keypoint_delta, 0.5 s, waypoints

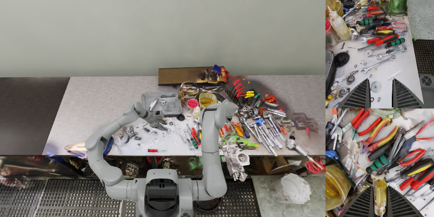R 351 1258 691, -12 95 27, -51 18 -84, 25. L 1 1243 620, 57 82 2, 4 -1 -100, 44. Camera 1429, -1 84 53, 100 2 0

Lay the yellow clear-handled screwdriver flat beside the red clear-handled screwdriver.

R364504502439499466480490503 L560454556493506500489505509
